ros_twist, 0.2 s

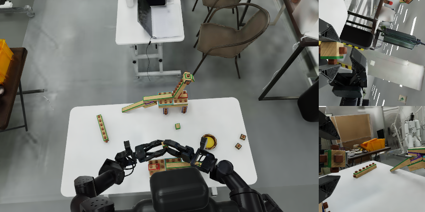R 382 -7 222, 50 82 -26, -27 -14 -95, 69. L 378 0 221, 22 -97 7, -93 -19 30, 42. Camera 7 38 1464, 45 -2 -89, -7 -100 -1

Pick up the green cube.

right_twist: {linear: {x: -0.003, y: -0.009, z: 0.000}, angular: {x: 0.00, y: 0.00, z: 0.00}}
right_gripper: {position: 0.070}
left_twist: {linear: {x: 0.000, y: 0.000, z: 0.000}, angular: {x: 0.00, y: 0.00, z: 0.00}}
left_gripper: {position: 0.000}
